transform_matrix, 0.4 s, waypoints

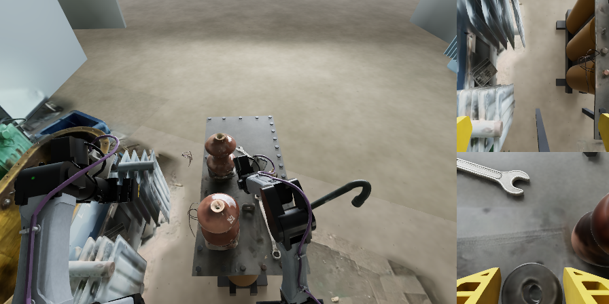R 491 -174 38, 61 -32 -73, -50 -87 -4, 42. L 276 274 304, 46 -1 -89, 0 -100 1, 93. Camera -66 -51 829, 68 -1 -74, -3 -100 -2
right matrix: 0.619 -0.500 0.606 0.491 -0.387 -0.865 -0.319 -0.174 0.684 -0.036 -0.729 0.038; gripper: 0.042
left matrix: 0.886 0.003 0.464 0.276 0.008 -1.000 -0.007 0.274 0.464 0.010 -0.886 0.304; gripper: 0.093

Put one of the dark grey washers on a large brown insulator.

right matrix: 0.733 -0.122 0.670 0.403 -0.087 -0.993 -0.086 -0.158 0.675 0.005 -0.738 0.159; gripper: 0.038
